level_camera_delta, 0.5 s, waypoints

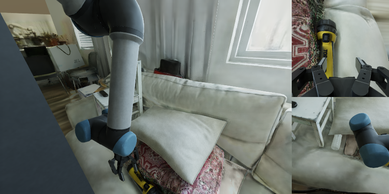R -116 536 319, 23 86 -46, -76 -14 -64, 59. Camera 661, -3 45 89, 100 8 0

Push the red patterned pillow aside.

R537526510505499495499
